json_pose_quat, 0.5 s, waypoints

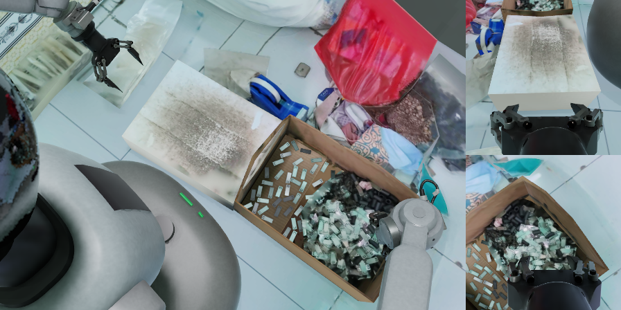R 481 -345 203, 7 -3 -100, -43 -90 0, 69. L 296 404 174, 17 -61 -78, -96 -27 1, 95. Camera 140 -198 1355, 18 20 -96, 75 -66 0
{"right": {"position": [0.481, -0.345, 0.203], "rotation": [0.006, 0.975, -0.219, 0.035], "gripper": 0.069}, "left": {"position": [0.296, 0.404, 0.174], "rotation": [0.204, 0.753, -0.567, 0.265], "gripper": 0.095}}

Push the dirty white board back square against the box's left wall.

{"right": {"rotation": [0.006, 0.975, -0.220, 0.036], "gripper": 0.070}, "left": {"position": [0.298, 0.403, 0.176], "rotation": [0.202, 0.753, -0.566, 0.266], "gripper": 0.096}}
